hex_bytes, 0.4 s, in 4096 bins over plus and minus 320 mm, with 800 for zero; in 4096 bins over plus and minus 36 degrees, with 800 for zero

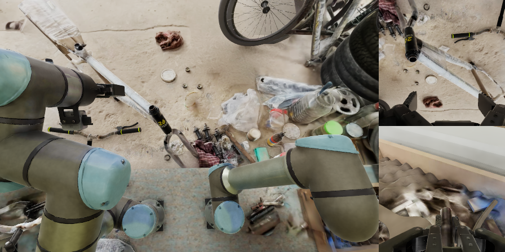R 772 884 -68, 42 66 -62, -83 0 -56, 18. L -235 443 284, 1 87 49, -100 3 -3, 88. Camera 1135, 3 93 38, 100 -3 0

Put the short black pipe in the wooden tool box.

7EB800813800800800FF0800800800800800800000
